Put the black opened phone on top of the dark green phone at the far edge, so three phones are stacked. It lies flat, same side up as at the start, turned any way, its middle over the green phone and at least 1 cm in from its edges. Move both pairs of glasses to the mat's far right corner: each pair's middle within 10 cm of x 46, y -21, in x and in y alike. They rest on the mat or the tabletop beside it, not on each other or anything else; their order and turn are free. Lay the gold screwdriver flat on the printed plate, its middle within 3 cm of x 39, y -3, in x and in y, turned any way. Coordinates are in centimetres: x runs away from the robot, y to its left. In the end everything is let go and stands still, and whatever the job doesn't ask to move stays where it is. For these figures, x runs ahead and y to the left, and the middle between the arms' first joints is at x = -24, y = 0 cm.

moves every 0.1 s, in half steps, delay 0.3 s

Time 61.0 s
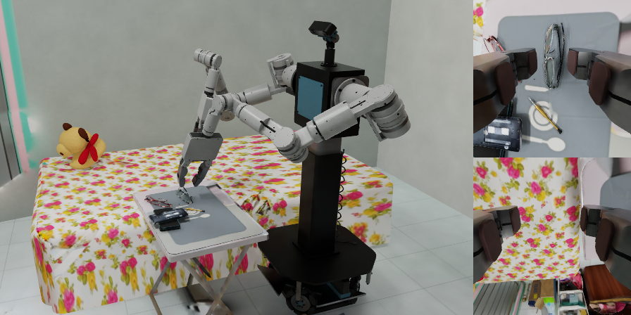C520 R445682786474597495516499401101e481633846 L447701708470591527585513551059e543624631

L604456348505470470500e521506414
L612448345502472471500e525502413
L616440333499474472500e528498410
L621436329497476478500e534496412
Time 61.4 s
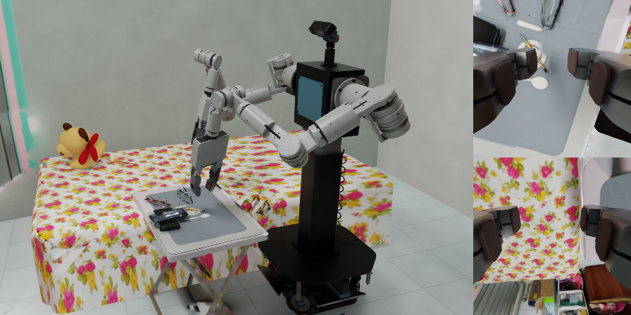C520 R445682786474597495516499401101e481633846 L468695679487596526573491568059e546626615

L621436331494476481500e538498414
L623438330489476483500e539492421
L619440335488478487500e539490427
L612446343486482491500e541492434
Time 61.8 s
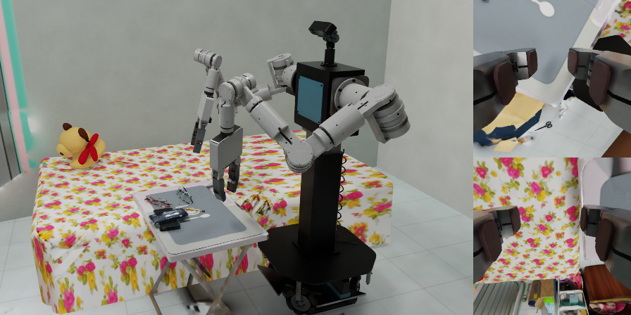C520 R445682786474597495516499401101e481633846 L495682643501597523556481581059e553626598

L600452360485484495500e538490443
L589460379484486496500e534490453
L575466399486488497500e529490462
L554476426490490498500e520492473
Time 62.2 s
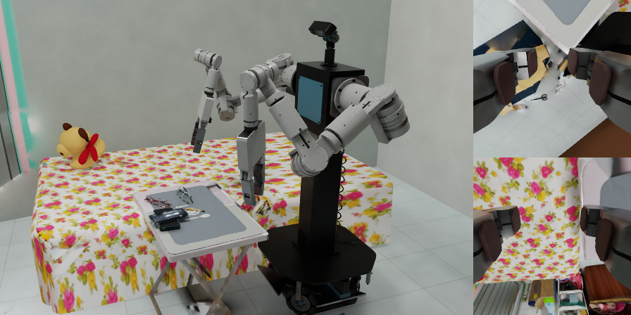C520 R445682786474597495516499401101e481633846 L519670610507599513542486589059e561624584

L530486458494494498500e512496485
L510494484e504498495
hold
hold
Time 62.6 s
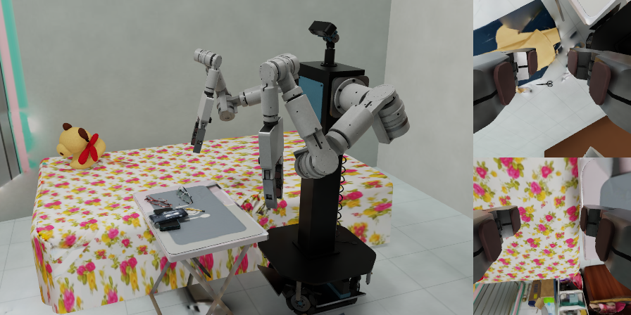C520 R445682786474597495516499401101e481633846 L532665593508600505536492593059e565623578

hold
hold
hold
hold
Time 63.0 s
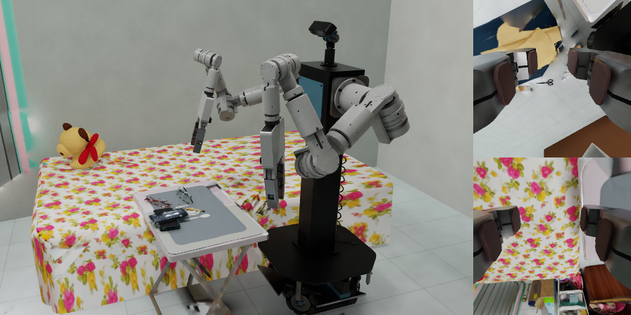C520 R445682786474597495516499401101e481633846 L532665593508600505536492593059e566622577

hold
hold
hold
hold
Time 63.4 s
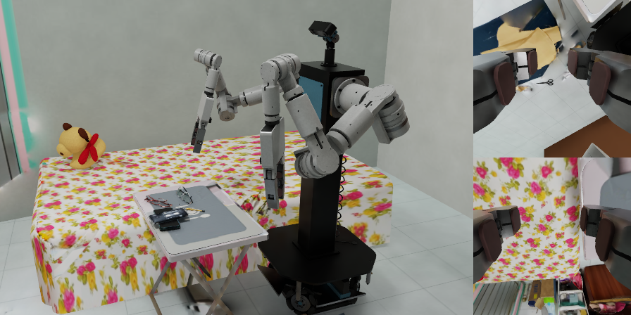C520 R445682786474597495516499401101e481633846 L532665593508600505536492593059e566622577

hold
hold
hold
hold
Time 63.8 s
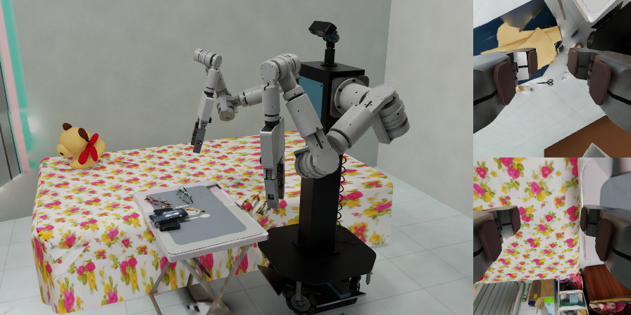C520 R445682786474597495516499401101e481633846 L532665593508600505536492593059e566622577

done
